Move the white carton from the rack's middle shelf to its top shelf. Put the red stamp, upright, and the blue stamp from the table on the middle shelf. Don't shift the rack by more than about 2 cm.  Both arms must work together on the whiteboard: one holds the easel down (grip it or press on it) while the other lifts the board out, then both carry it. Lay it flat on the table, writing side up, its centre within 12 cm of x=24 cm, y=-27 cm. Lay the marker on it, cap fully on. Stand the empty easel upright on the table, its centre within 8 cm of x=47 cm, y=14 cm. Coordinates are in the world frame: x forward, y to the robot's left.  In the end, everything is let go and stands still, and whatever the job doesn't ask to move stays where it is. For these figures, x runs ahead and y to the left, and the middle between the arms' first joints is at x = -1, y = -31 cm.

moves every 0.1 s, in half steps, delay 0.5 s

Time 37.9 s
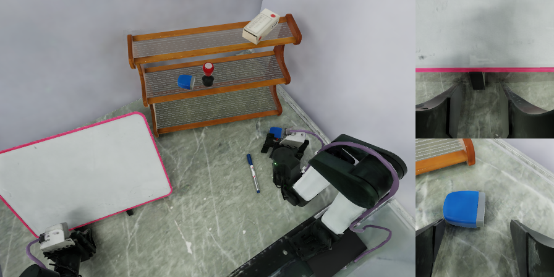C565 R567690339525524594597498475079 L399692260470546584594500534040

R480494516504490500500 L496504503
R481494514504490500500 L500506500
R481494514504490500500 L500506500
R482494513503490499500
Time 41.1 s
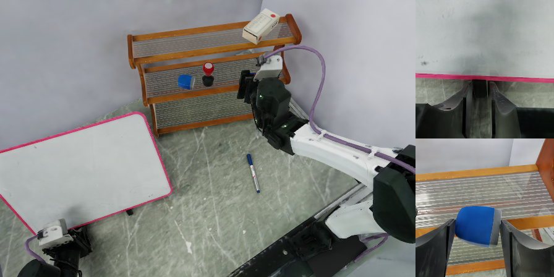C565 R530645371491518598600501509052 L398692262468545583593499536016

R492502514
R497498510
R499498506
R500498504
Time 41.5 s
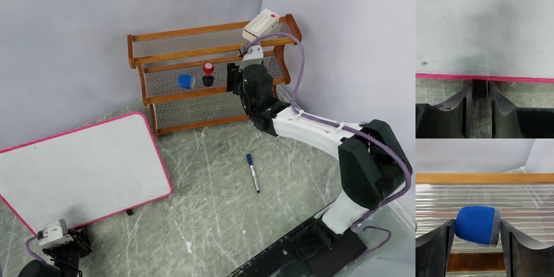C565 R524651381486522597599499514052 L398692262468545584593499536016

hold
hold
hold
hold
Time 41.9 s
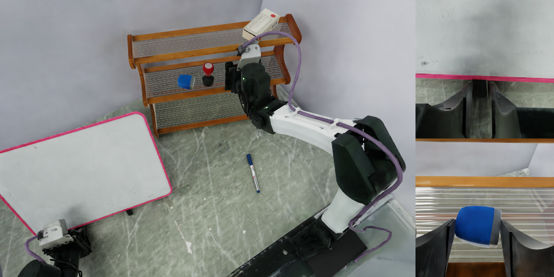C565 R523651383485521597599500515052 L398692262468545584593499536016

hold
hold
R500498500500500500514
R500498500500500500513
R500500500500500500512
